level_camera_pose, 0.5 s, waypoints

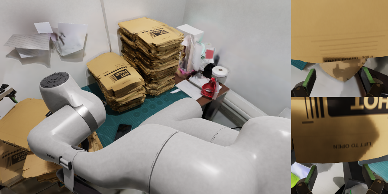R -249 590 312, -8 100 3, 31 0 95, 91. L -661 590 482, 8 100 -3, -32 0 -95, 91. Camera 795, 0 72 69, 100 0 0
R438647328492600503531500595091 L335647370508600497468500405091

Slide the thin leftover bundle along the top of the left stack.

R438648328492600503532500595091 L335648370508600497468499405091
